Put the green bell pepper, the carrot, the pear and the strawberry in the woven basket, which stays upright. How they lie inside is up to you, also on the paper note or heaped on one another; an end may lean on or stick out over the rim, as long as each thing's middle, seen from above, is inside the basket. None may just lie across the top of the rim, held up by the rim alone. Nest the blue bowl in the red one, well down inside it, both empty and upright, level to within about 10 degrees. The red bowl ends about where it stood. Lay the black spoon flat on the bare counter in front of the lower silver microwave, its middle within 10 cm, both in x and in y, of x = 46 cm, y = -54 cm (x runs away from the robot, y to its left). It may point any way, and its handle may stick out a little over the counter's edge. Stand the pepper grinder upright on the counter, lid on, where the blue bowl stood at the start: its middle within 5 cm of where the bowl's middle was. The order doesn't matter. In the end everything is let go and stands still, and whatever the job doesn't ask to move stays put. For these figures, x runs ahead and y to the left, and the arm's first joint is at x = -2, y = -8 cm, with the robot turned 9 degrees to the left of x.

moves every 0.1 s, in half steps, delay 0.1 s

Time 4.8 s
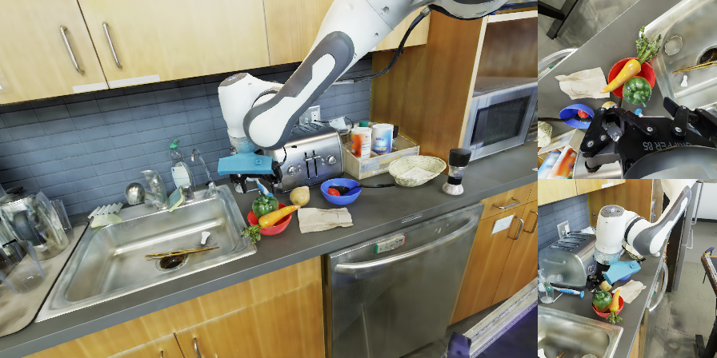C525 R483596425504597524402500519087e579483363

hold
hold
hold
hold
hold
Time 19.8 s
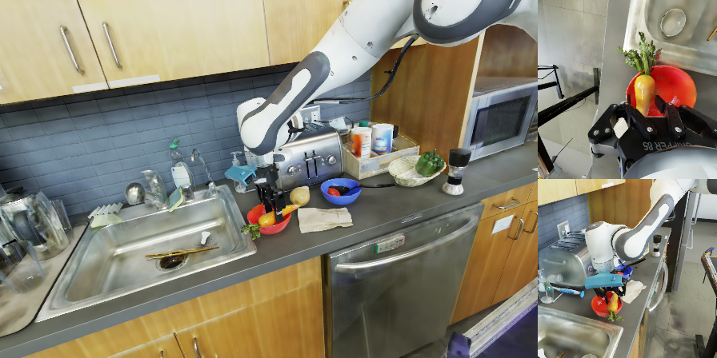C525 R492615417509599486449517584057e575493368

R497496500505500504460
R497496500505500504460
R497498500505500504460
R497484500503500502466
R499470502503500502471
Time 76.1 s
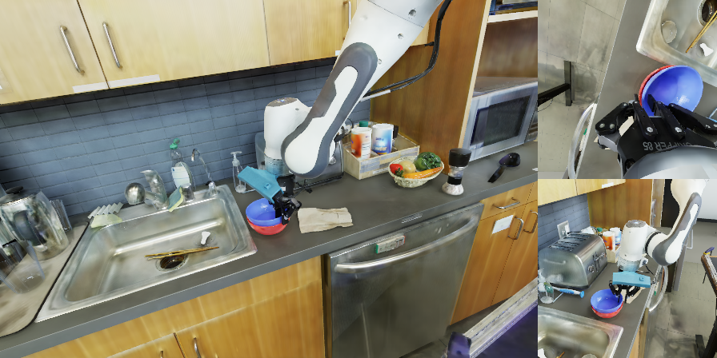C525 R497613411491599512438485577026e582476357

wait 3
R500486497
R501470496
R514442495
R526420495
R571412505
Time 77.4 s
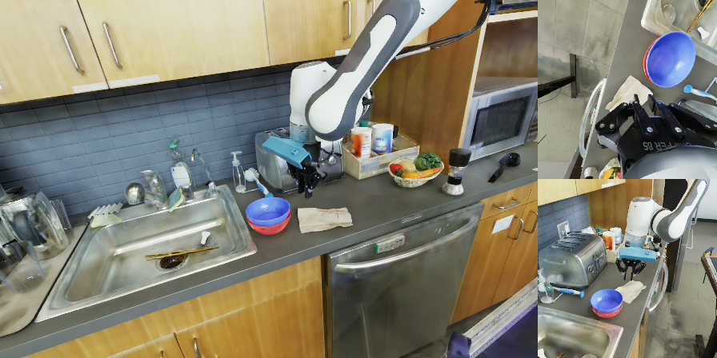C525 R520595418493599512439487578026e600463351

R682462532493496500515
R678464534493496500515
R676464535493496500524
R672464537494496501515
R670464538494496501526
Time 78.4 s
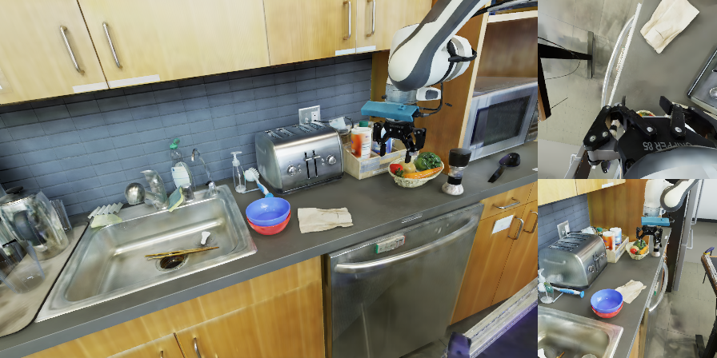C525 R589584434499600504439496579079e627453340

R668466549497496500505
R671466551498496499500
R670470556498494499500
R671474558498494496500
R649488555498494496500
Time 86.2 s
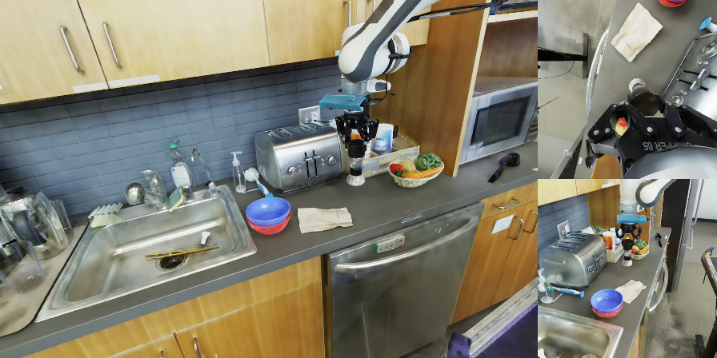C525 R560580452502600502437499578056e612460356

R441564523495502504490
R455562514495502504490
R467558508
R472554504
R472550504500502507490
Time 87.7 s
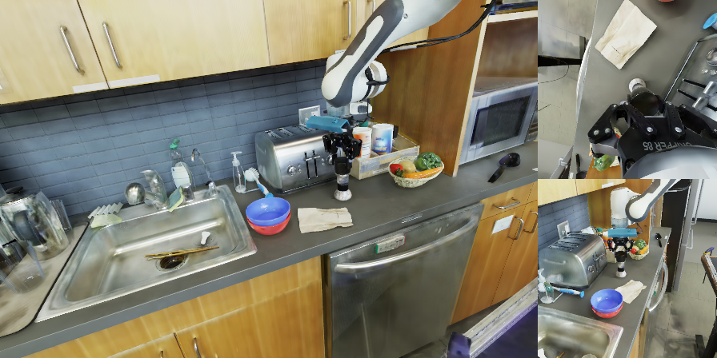C525 R552595455501600500438501578060e603469366

R500504500499498502523
R504504498500498500514
R504504498498498499505
R504504498
R504504498
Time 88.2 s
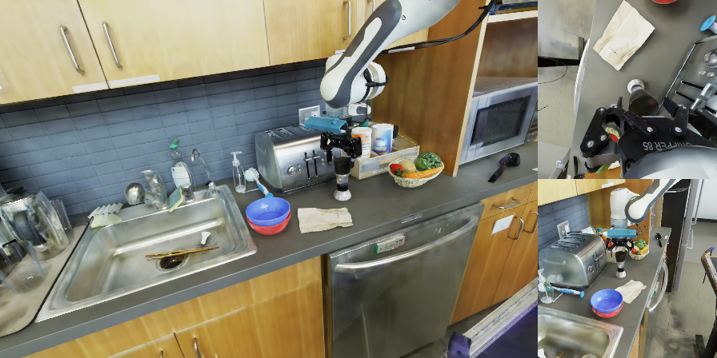C525 R551595456500600500438500578088e603469367

R504502498
hold
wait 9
R501482498
R501466498
R502430497502496501500
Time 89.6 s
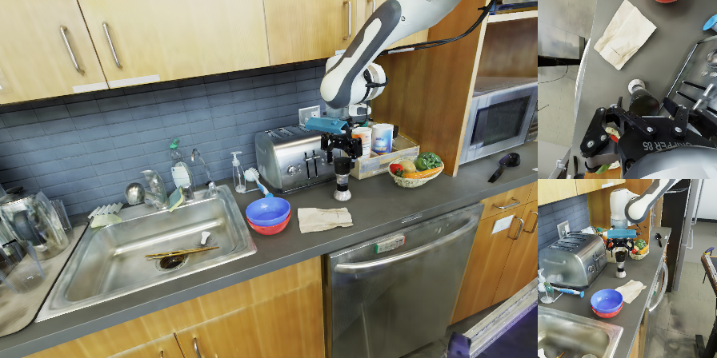C525 R551595455500600500437501578088e603469367

R502400494503490500500
R511386475507468500500
R518384456512448501500
R521398444514438501500
R525414432514438501500
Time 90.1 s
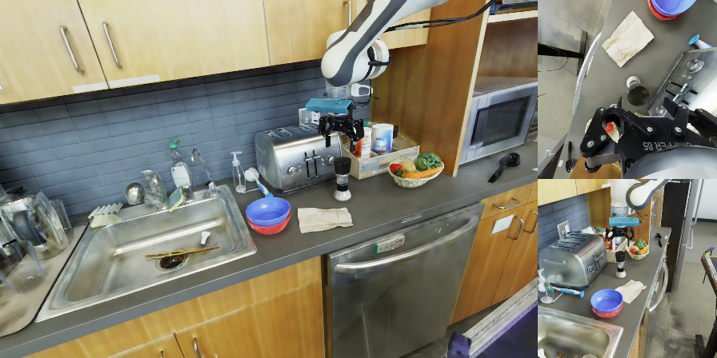C525 R551579455499600502426497567088e608464361

R525436436511450498500
R522450447510464497500
R517472463507478498500
R513486475506488499500
R510498483504494498500
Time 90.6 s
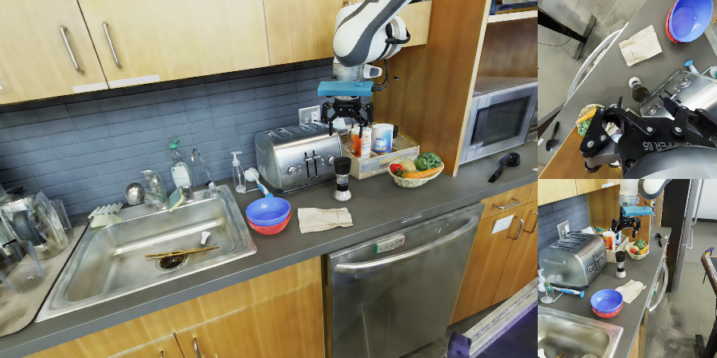C525 R553568448497600506411494546088e615457351

R508502489
R507502490
R506500492
R503498492
R501496496
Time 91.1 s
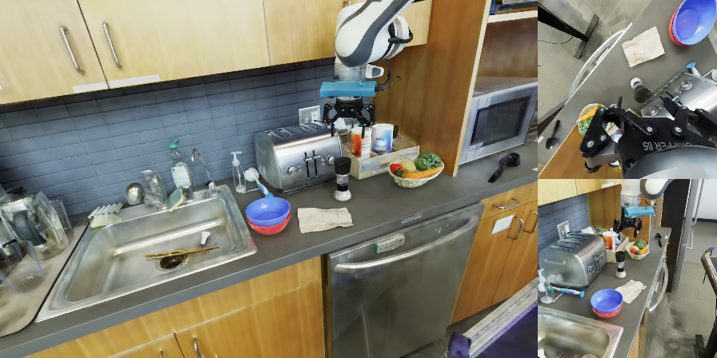C525 R554568446498600506410495544088e616457349

hold
hold
hold
R499502504
R498502503
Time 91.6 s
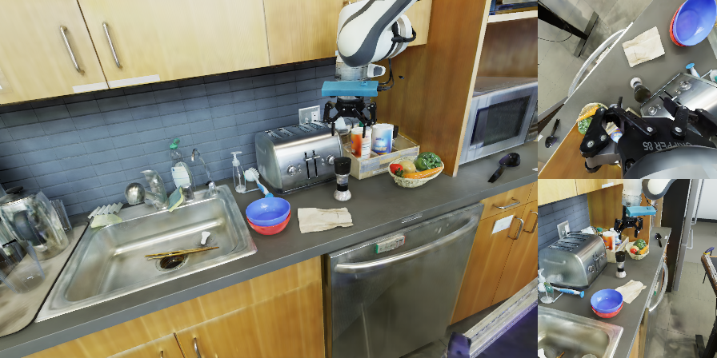C525 R555568446498600508410494543088e617456348

hold
hold
hold
hold
hold
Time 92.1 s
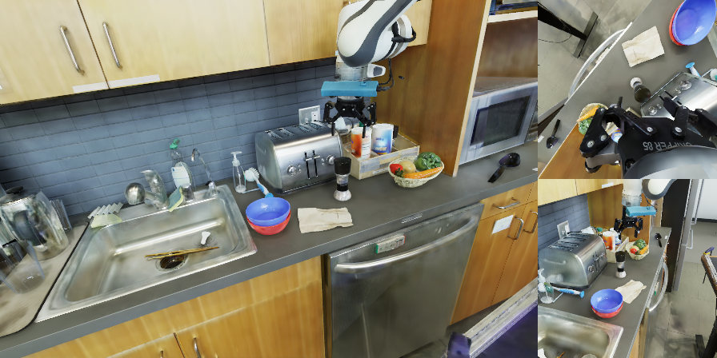C525 R554568446498600508410494544088e617456348

hold
hold
hold
hold
hold
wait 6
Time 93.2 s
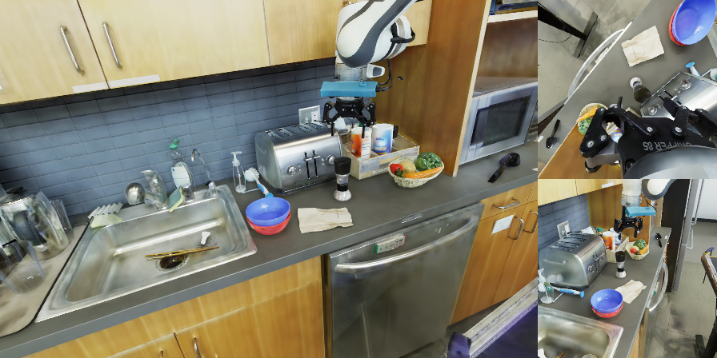C525 R554568446498600508411494544088e616456348

done
